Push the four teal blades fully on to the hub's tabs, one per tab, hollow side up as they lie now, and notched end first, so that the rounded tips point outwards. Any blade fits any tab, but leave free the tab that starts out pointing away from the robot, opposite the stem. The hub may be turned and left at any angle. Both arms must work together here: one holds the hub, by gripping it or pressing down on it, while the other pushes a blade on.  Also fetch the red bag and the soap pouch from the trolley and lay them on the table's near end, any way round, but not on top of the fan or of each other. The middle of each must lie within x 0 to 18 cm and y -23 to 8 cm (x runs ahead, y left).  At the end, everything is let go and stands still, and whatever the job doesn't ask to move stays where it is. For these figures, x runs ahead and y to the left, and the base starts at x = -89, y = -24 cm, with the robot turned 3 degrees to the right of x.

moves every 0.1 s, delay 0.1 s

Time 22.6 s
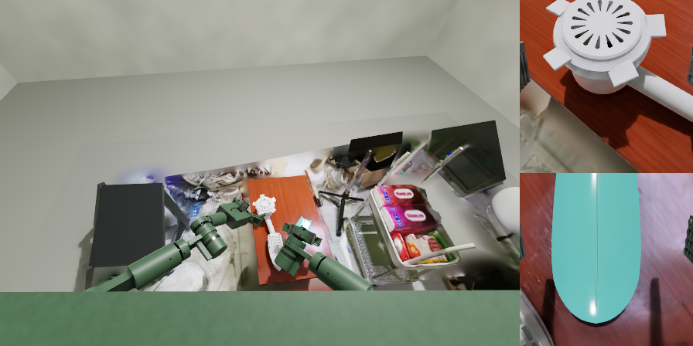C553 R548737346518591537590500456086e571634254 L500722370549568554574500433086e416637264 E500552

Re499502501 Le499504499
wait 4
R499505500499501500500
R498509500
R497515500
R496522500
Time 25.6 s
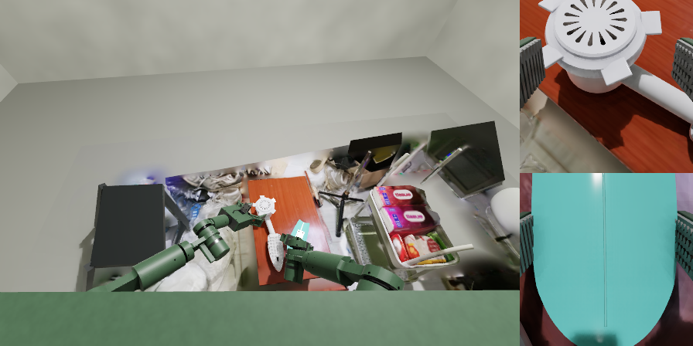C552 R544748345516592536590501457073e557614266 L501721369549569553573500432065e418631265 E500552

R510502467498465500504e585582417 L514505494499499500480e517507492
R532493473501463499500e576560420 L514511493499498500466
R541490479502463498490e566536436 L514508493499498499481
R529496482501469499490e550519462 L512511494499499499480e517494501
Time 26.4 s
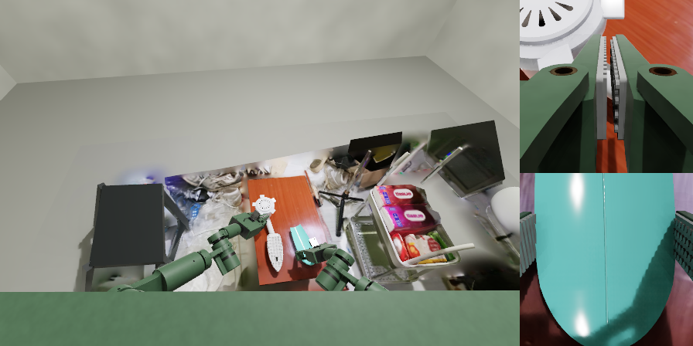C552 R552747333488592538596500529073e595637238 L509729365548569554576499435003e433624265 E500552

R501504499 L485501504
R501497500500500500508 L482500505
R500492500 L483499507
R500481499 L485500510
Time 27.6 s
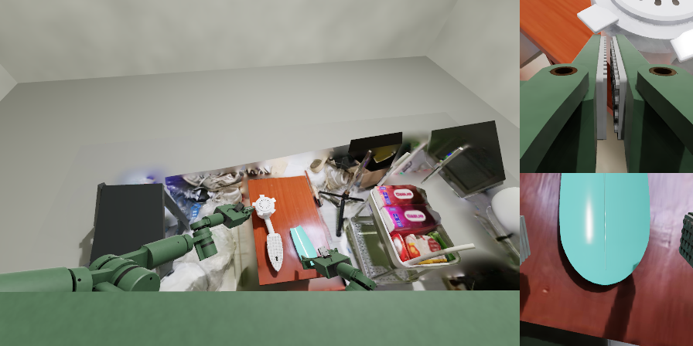C552 R555734325484586549595500531082e609637222 L493730378548569554576498435003e424620279 E500552

L498498509
L501501504
L498499505
L498499505
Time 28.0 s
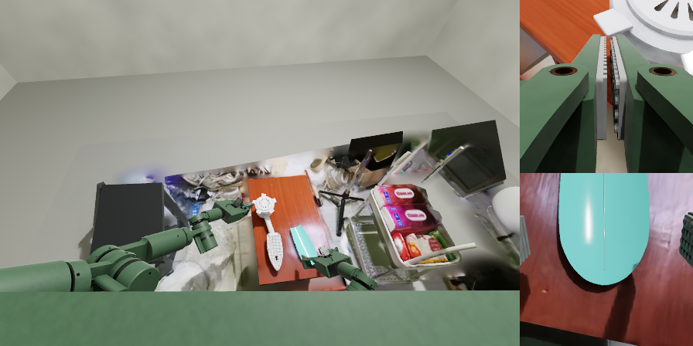C553 R556738326483586548595500532082e613642224 L492734381547569555577498437003e426623281 E500552

L500500503e500496506
Le501497505
hold
hold
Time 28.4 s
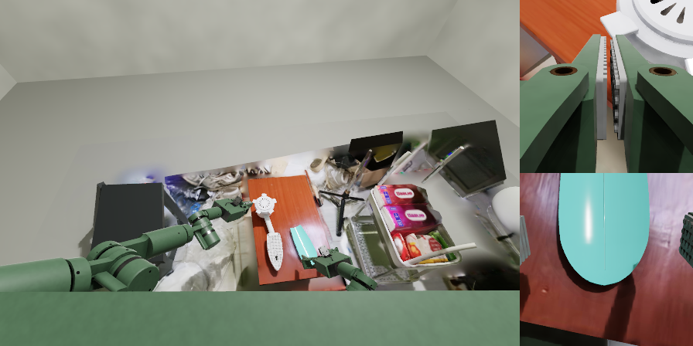C553 R556738326483586548595500533082e613642224 L492733382547569555577498437003e427622283 E500552

hold
hold
hold
hold
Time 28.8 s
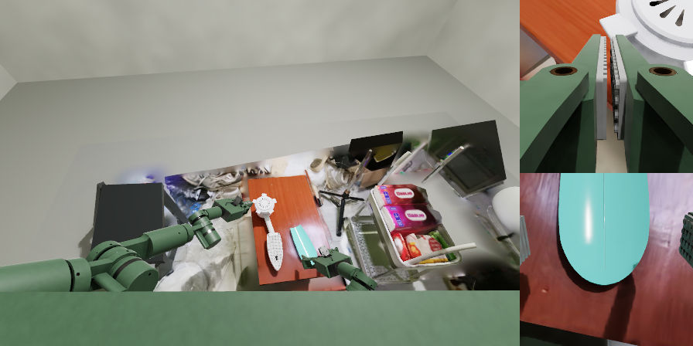C553 R556738326483586548595500533082e612642224 L492733382547569555577498436003e426622283 E500552

R493501500 L493501499 B501496497
R487501500 L485501498499499500500 B501491495
R485498501500499500500 L483500498 B502487493
R485498501 L484498499 B502484492
R485498501500499501500 L483499499500499500500 B503483491
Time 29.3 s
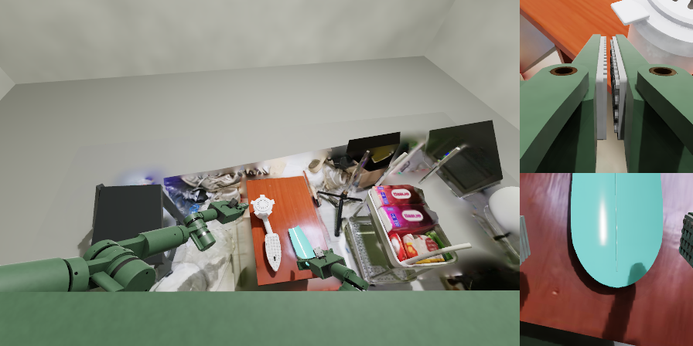C552 R550735325484586548595500532082e606637224 L487731381547570554576498435003e422617285 E500552

R485498501 L483499498e492498495 B503482491
R486499501500499500500 L483500497500498500500 B503482491
R485499501 L483500497 B503482491
R492499501 L491499498 B503487494
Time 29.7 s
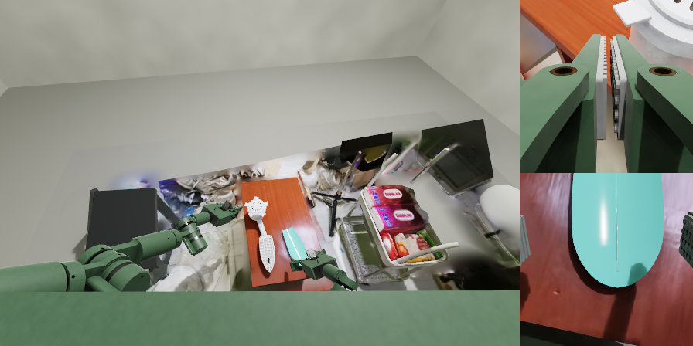C552 R543741327482586548594500535082e601639229 L477736382546569556579498438003e418621284 E500552

R498498500 L498499500 B502492496
hold
hold
hold
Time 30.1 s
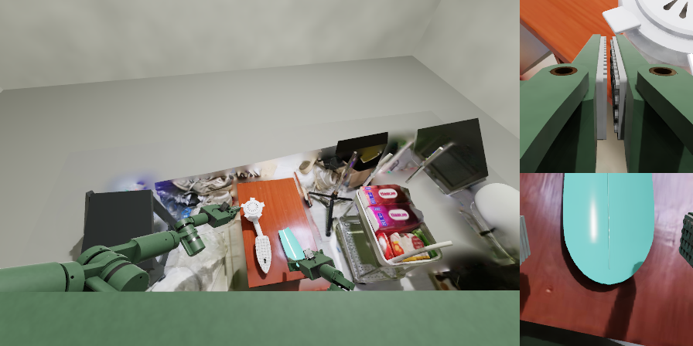C552 R548743328481586547593500536082e608641231 L481739381544570556580498440003e425623282 E500552

hold
L500496498
L498493497
L500494496
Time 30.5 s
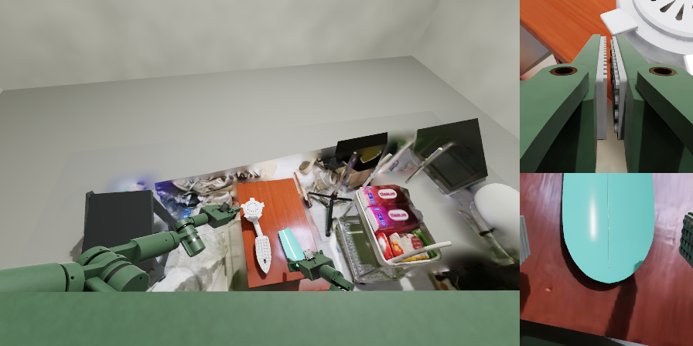C552 R548744328481586547593501536082e608641231 L481739380544570557580498440003e423624281 E500552

L502490492499499499507e454529477
Re502505499 L502492492499499499507e453532478
L517493469497502497506e451520485
L511491476496499494519
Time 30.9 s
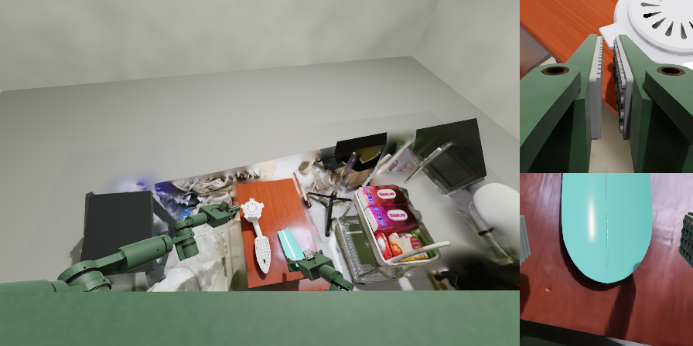C552 R539744325482586548594500535082e597640228 L473734377545569556580496440007e402630275 E500552

L510492480495497493518
L511492482495496492526
L510493484495496492517
L507496488496497495515e490500500
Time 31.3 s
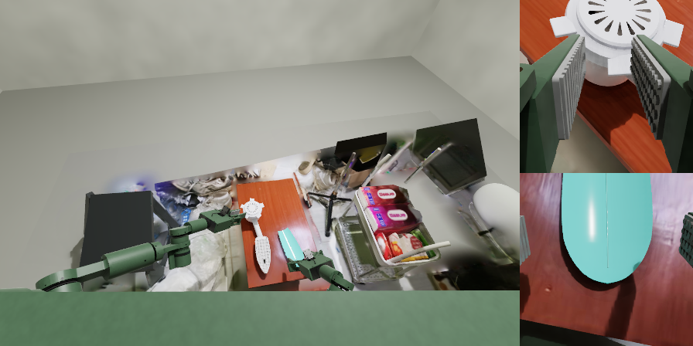C552 R539744325482586548594501535082e597640228 L478730369551568553581482445031e392632273 E500552

L504498493498499497508e494500501
L501499498499500499505
hold
hold
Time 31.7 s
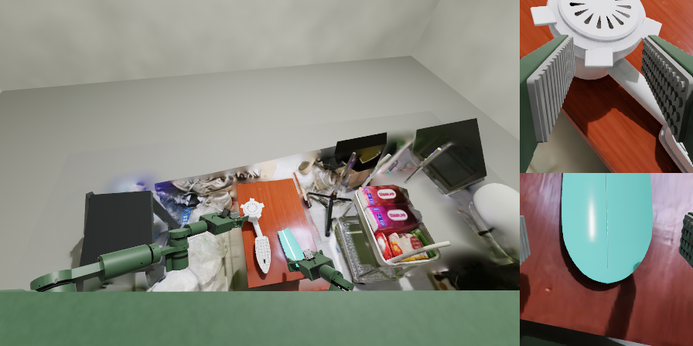C552 R539744325482586548594501535082e597640228 L480729366552568552582477447040e389632273 E500552

hold
hold
R500507500e501507501 L500507500e501508498
R500514500e501514501 L500514500e501515498
R500511500e500511500 L501511499e500512500
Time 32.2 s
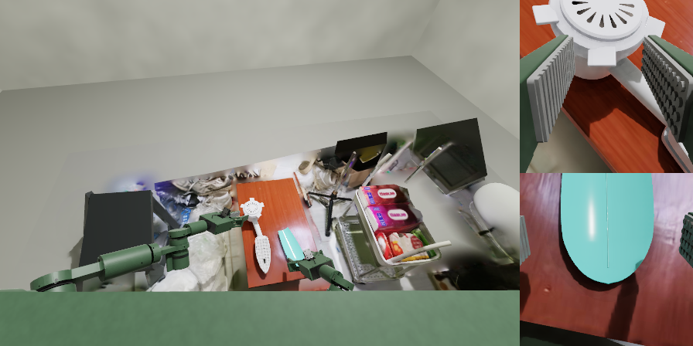C552 R548745328481586547593501536082e608641232 L488731367551568553583477448040e400633272 E500552

R500506500e499506500 L501505500e500506500
R500503501e500504500 L500503500e499504500
R500502500e500505500 L500503500e498504500
R500502500e501506499 L500502500e497505500
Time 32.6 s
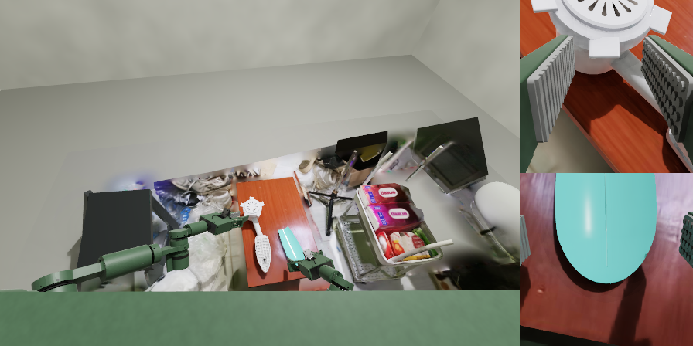C551 R541747328481586547593500536082e601643232 L481733367551568553583477449040e393635272 E500552

R500504500e500504500 L500503500e499504500
R500503500e500503500 L500503500e500503500
R500503500e500504499 L501503500e499504500
R500503500e500505499 L501503500e498505500
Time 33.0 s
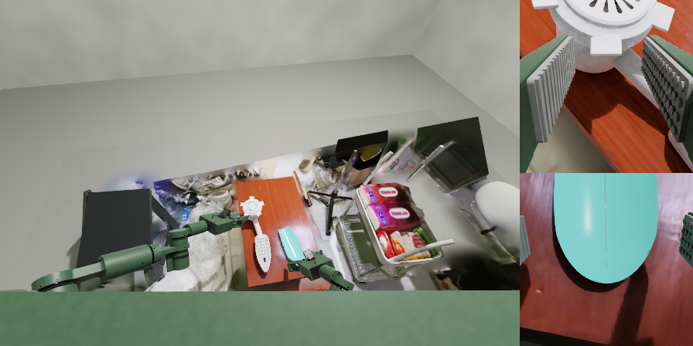C551 R541747328481586547593500536082e601643232 L481733367551568553583477449040e393635272 E500552

R500502500e501506499 L500502500e496506500
R500503499e500504499 L499503500e498504500
R500503500e500503500 L500503500e499503500
R500503500e500504500 L501503500e499504500
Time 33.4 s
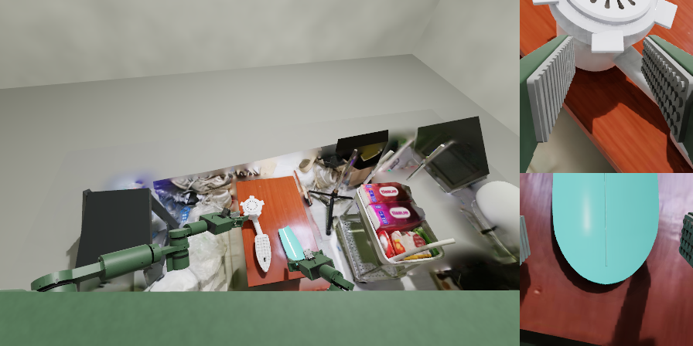C552 R541742329482586548594501534082e599638232 L481727370552568552582477447040e391630276 E500552

R500502500e501505499 L500502500e498505500
R500503500e501506499 L500502500e496506500
R500503499e500504499 L500503499e499504500
Re500502499 Le499502500
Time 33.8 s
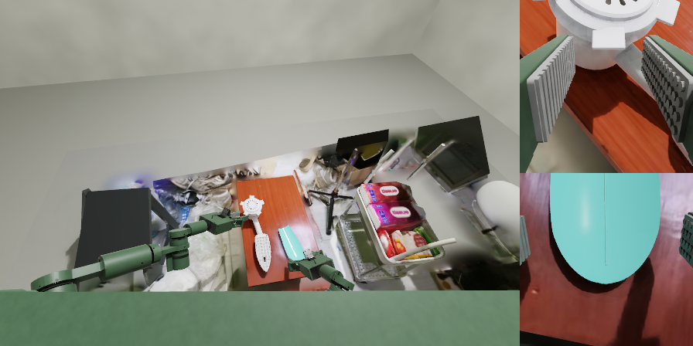C552 R541742329482586548594500534082e599637232 L481727370552568552582477447040e391630276 E500552

Re500502500 Le499502500
Re500502500 Le499502500
Re500502500 Le499502500
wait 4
R500503501500499499500
R500506502501499498500
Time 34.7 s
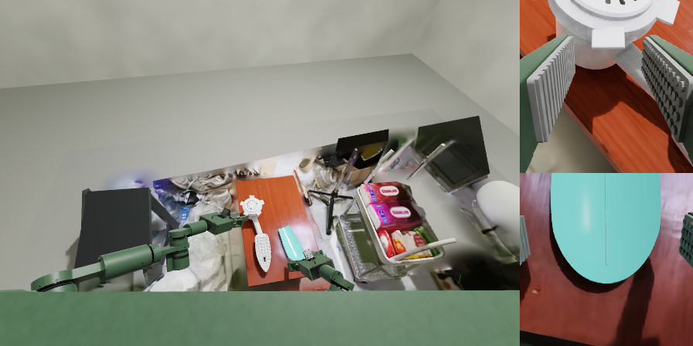C552 R541742329482586548594500535082e599637232 L481727370552568552582477447040e391630276 E500552

R500509502501499499495
R500512501501499500495
R500510501501500500495
R500507500
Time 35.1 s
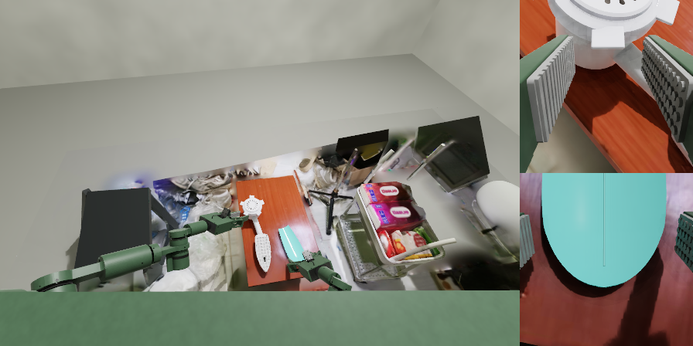C552 R541746330483586549593499536078e597637233 L481727370552568552582477447040e391630276 E500552

R500503500500500499495
R500500500500500499495
R499500500500499500495
R500501500500499500495
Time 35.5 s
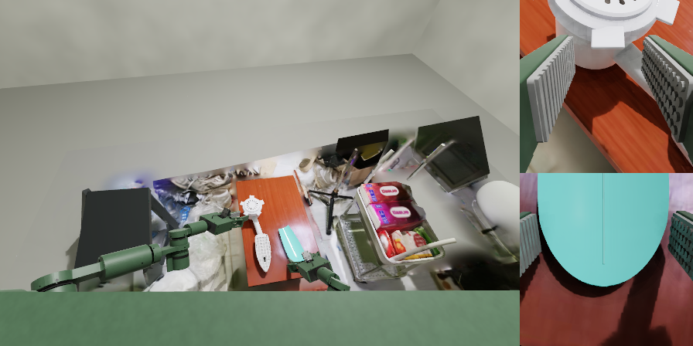C552 R541747330483586549593498536072e596637234 L481727370552568552582477447040e391630276 E500552

R500500501500500500495
R500500501500500500495
R501497498500500500495
R502494496500500500495
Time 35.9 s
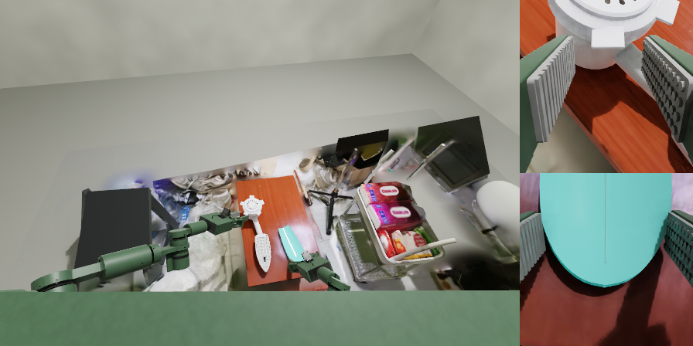C552 R541747330483586549593498536069e597637234 L481727370552568552582477447040e391630276 E500552

R503497492500500500495
R504500490500500500509
R502501494500500500515
R501501498500500500515
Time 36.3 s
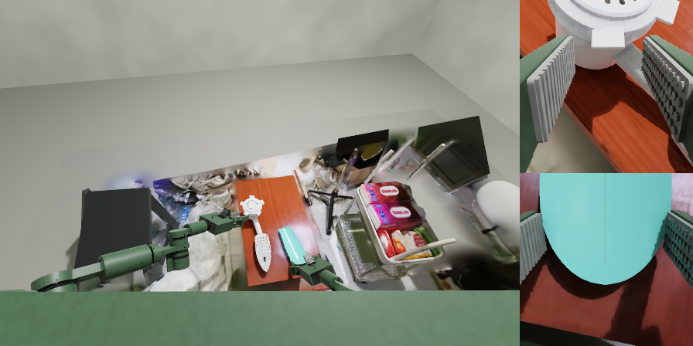C552 R542746327483586549593498536069e598637231 L481727370552568552582477447040e391630276 E500552

R499502504499500500512
R497503508
R495502510
R496503510499500499500
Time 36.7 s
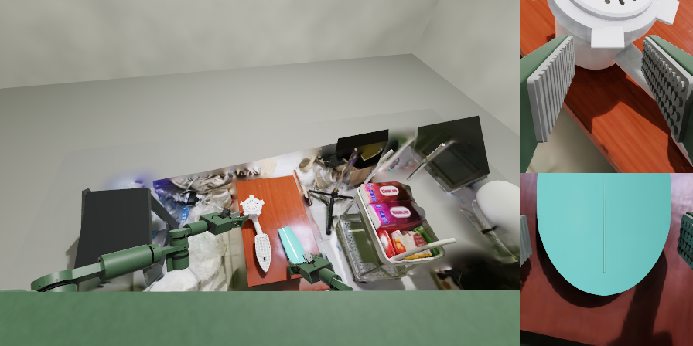C552 R541747328483586548593498536081e598637233 L481727370552568552582477447040e391630276 E500552

R498502506
R499499502
hold
hold
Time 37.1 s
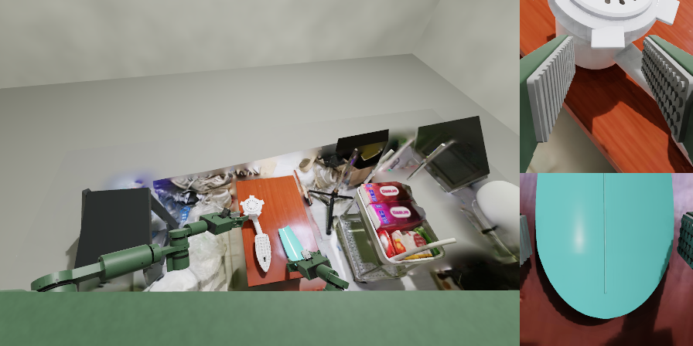C552 R540747330484587547593498536081e596637235 L481727370552568552582477447040e391630276 E500552

hold
R500501501500499500480 L501502501
R500501501500499500480 L502504502
R500500501500500500485 L504506504501501500495
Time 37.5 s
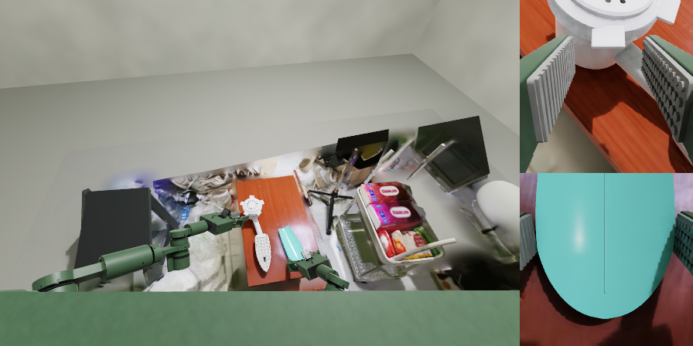C552 R540747330483587547593498536074e596637236 L482728370552568552582477447040e392630276 E500552

R500500500500500500490 L506507506501501501495
R500495500500500499490 L505506505500500500490
R500491501500500499490 L505504504500500500493
R496481503502497499490 L502503502500499500479
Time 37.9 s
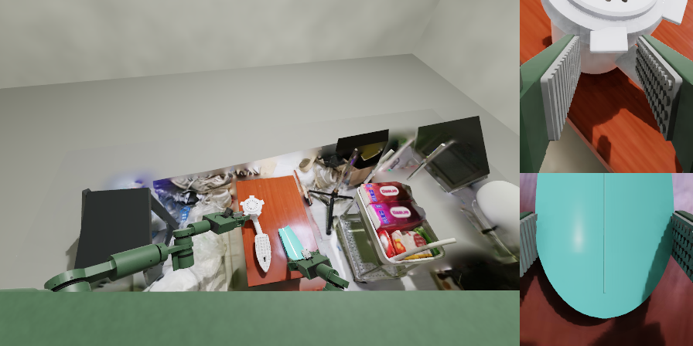C552 R540745331484587547593497536072e596637235 L484730372553567552581478446031e398630276 E500552

R494472505502495498490 L501500501500500500483
R486472511504491497490 L500501500500500500487
R479472518506488495490 L500500501500500500489
R475479523506486493490 L500500500500500500489
